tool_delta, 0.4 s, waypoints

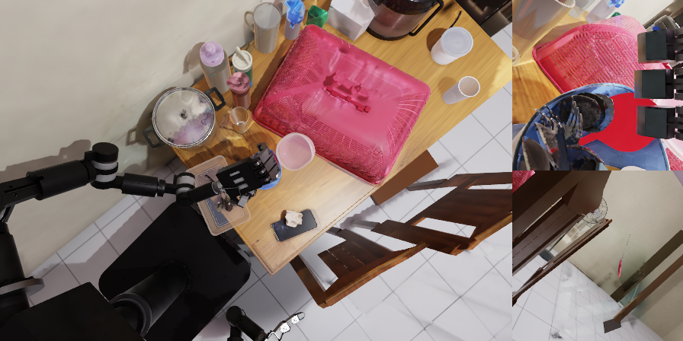R 182 1101 -403, 65 35 67, -71 -1 70, 114, tips -112 -40 144, -162 -174 130, -136 -195 131, -110 -215 123. L 24 1101 141, 22 84 50, 41 -54 73, 44, tips -110 63 133, -109 113 132, -85 133 132, -62 152 125. Camera 1286, 0 99 12, 100 0 0

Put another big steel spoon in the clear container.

R500500500500500500500i501501501m500500500r500501500 L498498502497494507492t500502499i505493498m505493498r505493498
